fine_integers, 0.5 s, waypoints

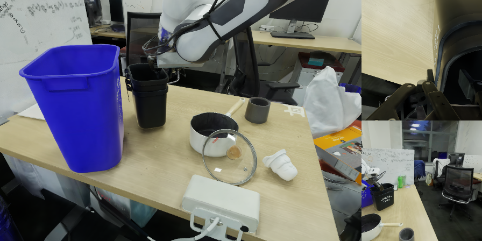R 858 76 202, 50 -16 -85, 39 92 6, 40. Camera 259 506 465, 64 -55 -53, -64 -77 2
85805,7602,20160,5363,25316,-688,3964

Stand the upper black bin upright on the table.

85632,7573,20037,5367,25306,-565,3984
